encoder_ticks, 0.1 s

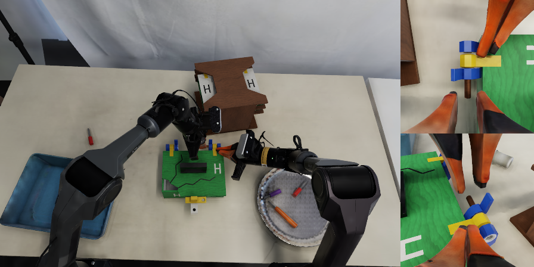R joints 0 120 -50 -82 -60 29, 358 -86 87, 27 86 -43, 96 -30 1, 0. L joints -34 127 -106 -20 62 63, 380 -25 105, 2 -34 -94, -100 -5 0, 14. Camera 7 -12 878, 46 -1 -89, 3 -100 2
2049,3416,1479,1110,1367,2377,0,1659,3496,847,1817,2759,2760,14

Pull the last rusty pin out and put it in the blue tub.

2049,3420,1484,1101,1387,2378,0,1657,3504,868,1813,2729,2769,14
